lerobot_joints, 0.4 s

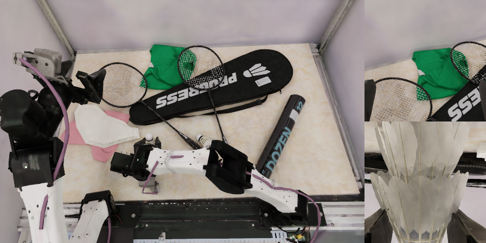R joints 77 142 117 -55 42 -108, 249 170 64, 66 -1 -75, -1 100 -3, 40. L joints 8 44 75 -25 25 0, 256 271 471, 96 -29 8, -28 -96 -3, 86. Camera -158 20 953, 48 3 -88, 0 -100 -4
{"right_j1.pos": 77.0, "right_j2.pos": 141.9, "right_j3.pos": 117.2, "right_j4.pos": -54.8, "right_j5.pos": 42.1, "right_j6.pos": -107.7, "right_grip.pos": 46, "left_j1.pos": 8.5, "left_j2.pos": 44.5, "left_j3.pos": 75.4, "left_j4.pos": -25.1, "left_j5.pos": 25.4, "left_j6.pos": -0.3, "left_grip.pos": 99}

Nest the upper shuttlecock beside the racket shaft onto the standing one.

{"right_j1.pos": 76.9, "right_j2.pos": 141.2, "right_j3.pos": 116.9, "right_j4.pos": -54.6, "right_j5.pos": 42.1, "right_j6.pos": -107.9, "right_grip.pos": 86, "left_j1.pos": 8.5, "left_j2.pos": 44.5, "left_j3.pos": 75.4, "left_j4.pos": -25.1, "left_j5.pos": 25.4, "left_j6.pos": -0.3, "left_grip.pos": 100}
